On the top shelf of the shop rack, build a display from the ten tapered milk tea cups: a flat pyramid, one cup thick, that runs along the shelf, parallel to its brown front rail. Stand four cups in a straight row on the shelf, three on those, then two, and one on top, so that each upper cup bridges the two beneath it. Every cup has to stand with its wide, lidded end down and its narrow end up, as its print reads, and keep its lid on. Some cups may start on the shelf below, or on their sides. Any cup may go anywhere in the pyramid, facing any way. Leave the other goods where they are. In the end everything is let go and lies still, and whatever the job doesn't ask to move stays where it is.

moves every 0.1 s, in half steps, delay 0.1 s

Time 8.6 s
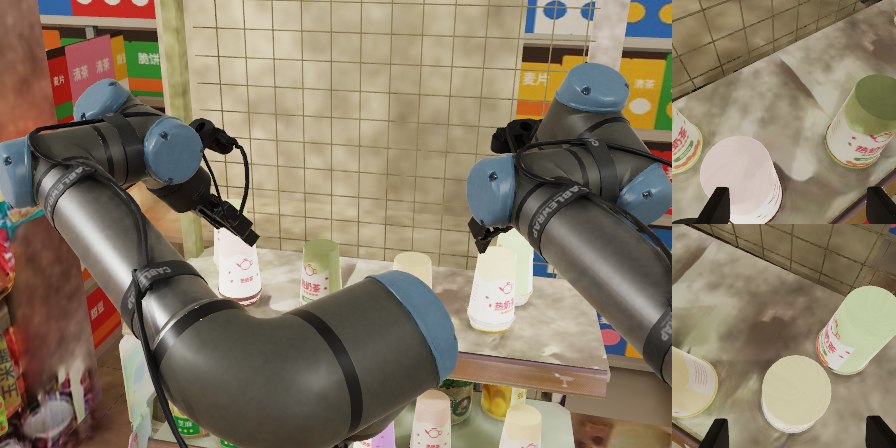C523 R565613493485586548595500530088 L466614504550576543566499425087

L606496477509526492500
L572498483505518493500
L529498493502508498500
L513500496
hold
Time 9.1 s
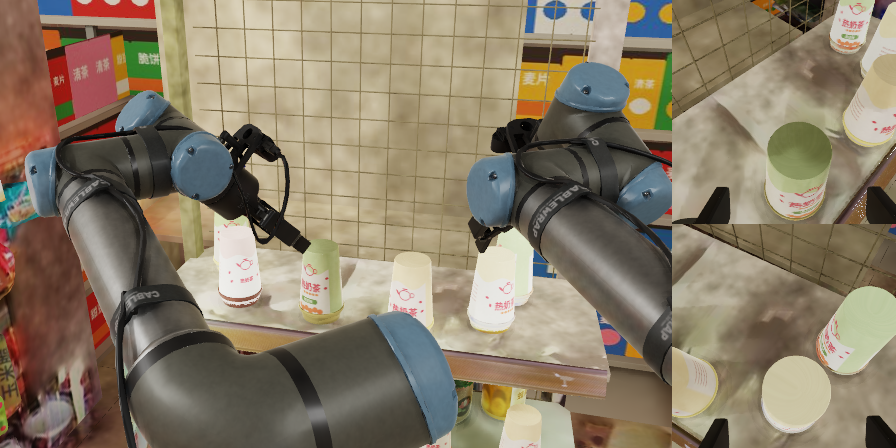C523 R565613493485586548595500530088 L485613500560571538554500416087

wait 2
R499512506
R498524513
R494548525
R492564534
R492566534
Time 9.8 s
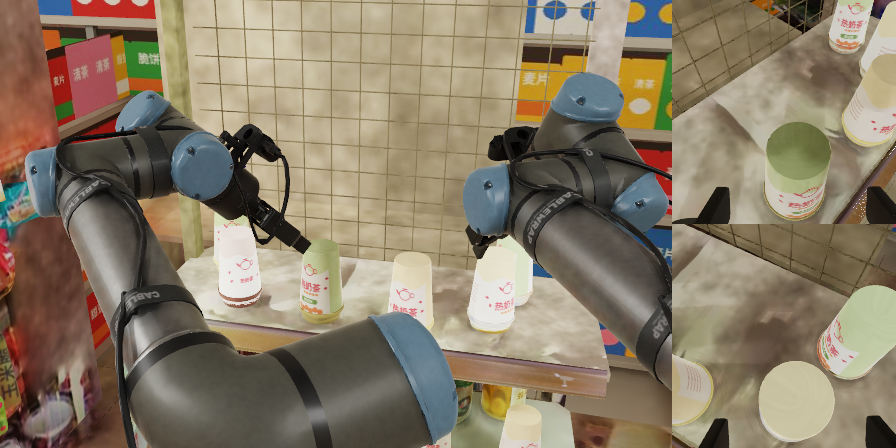C523 R564618496485586548595500530088 L485613500560571538553500415087

R493554528
R495536517
R496528513
R499514506500500500460
R499508504500500500460
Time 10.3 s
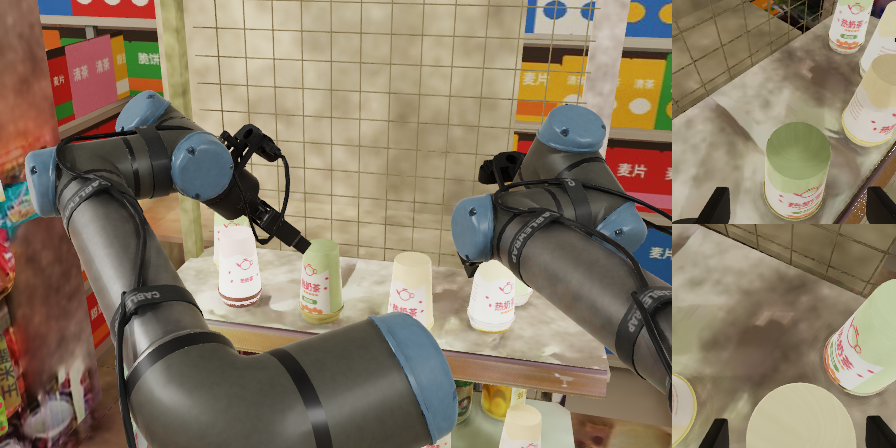C523 R563627501485586548595500530088 L485613500560571538553500415087

R500502500500500500460
R500502500500500500460
R500490500500500500460
R498476498500500500460
R486466492500494500460
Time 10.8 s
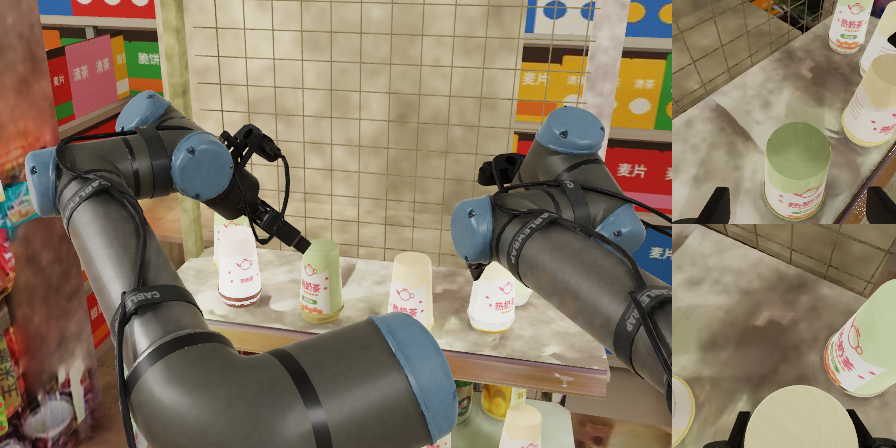C523 R563627501485586548595500530062 L485613500560571538553500415087

R477464484500486500490
R449480462500472500490
R430492447500462500490
R432504449500464500490
R453502464500472500490
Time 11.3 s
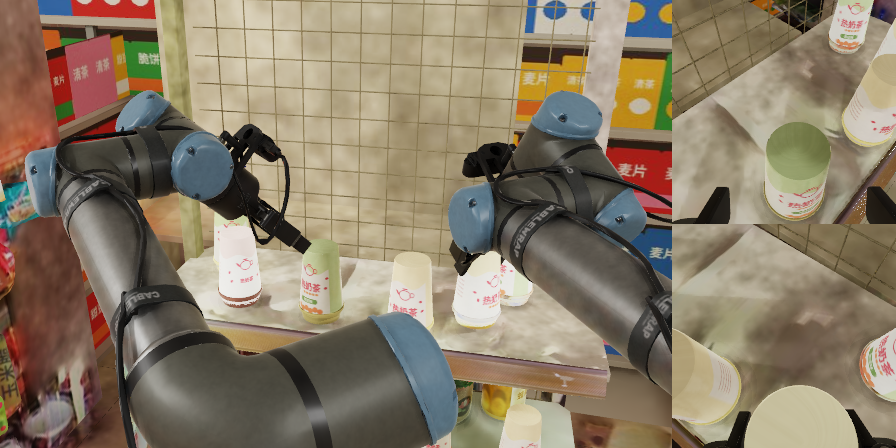C523 R553622495477587544589500547062 L485613500560571538553500415087

R478502481500488500490
R490502492
hold
hold
hold
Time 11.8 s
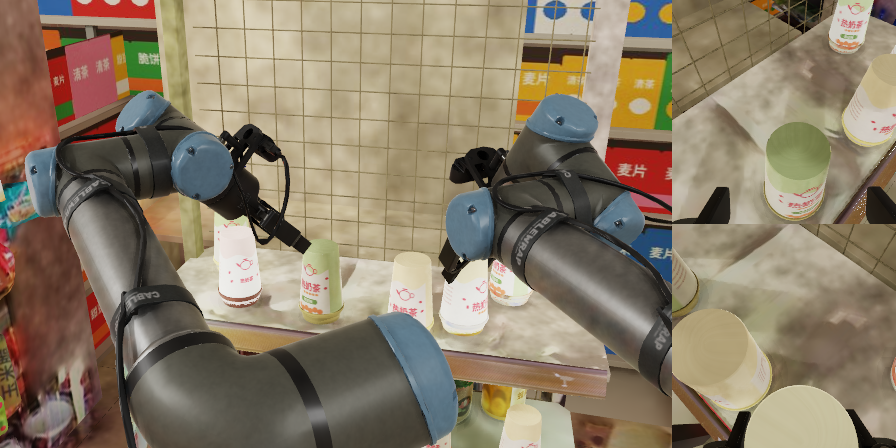C523 R549623491473587542584500554062 L485613500560571538553500415087

hold
R500508500 L509512505
R500516500 L516522509
R500522500 L536548520
R500520500 L548564528
R500516500 L552566529500498500500
R502512500 L541552523
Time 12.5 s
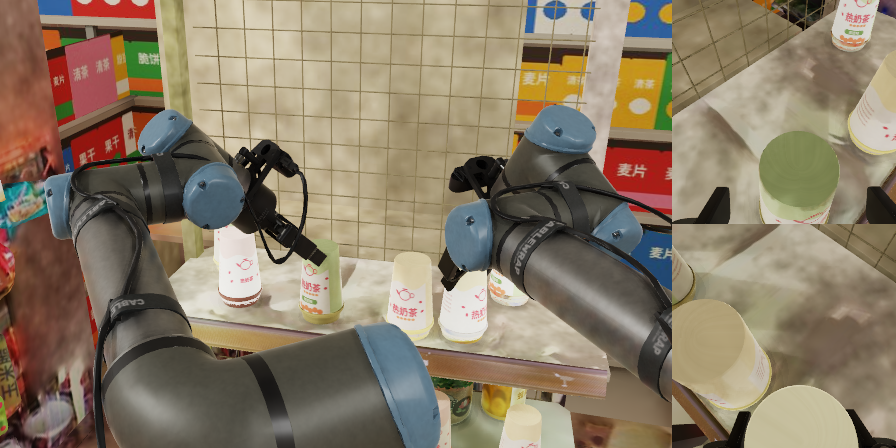C523 R549626491473587542584500554062 L492621503560571538553500415087

R500506500500500500517 L527536516
R500504500500500500517 L520528511
R500500500500500500517 L509514507498500500460
R500500500500500500514 L505508503498500500460
R505484493 L498504502500500500460
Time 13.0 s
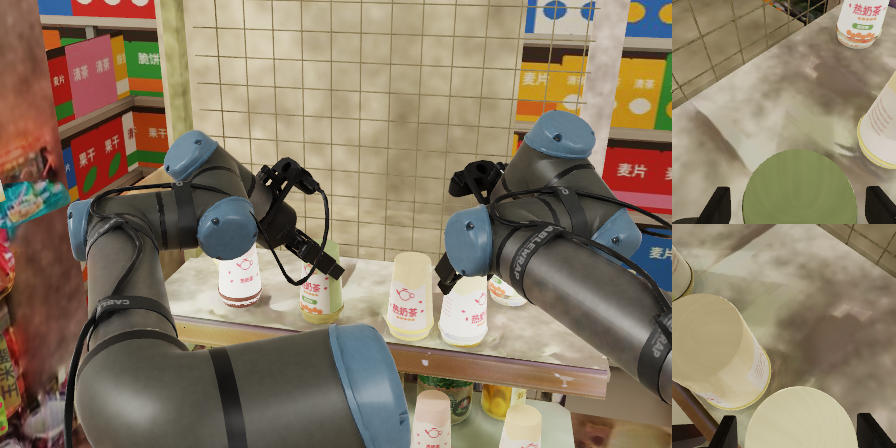C523 R549628491473587542584500554079 L498628506559571538554500416079

R510470486 L500502500500500500460
R520450486 L500490500500500500460
R527442489 L500478500498500500460
R541442511498500502500 L513466496500500500460
R548450530 L525466492
